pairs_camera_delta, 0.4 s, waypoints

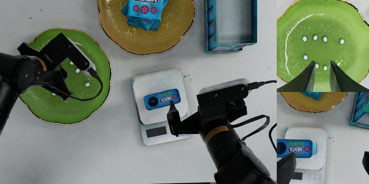R 125 16 637, -13 -49 86, 96 -28 -1, 99. L -183 -48 689, 10 -6 99, 68 74 -2, 19. Camera 805, -2 0 -100

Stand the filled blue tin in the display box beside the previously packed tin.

R: position x=-38 y=+22 z=-1 rotation rx=+3.6 ry=+1.2 rz=+1.9 grip=+1 | L: position x=-38 y=-10 z=+42 rotation rx=-3.0 ry=-2.4 rz=-0.1 grip=+1
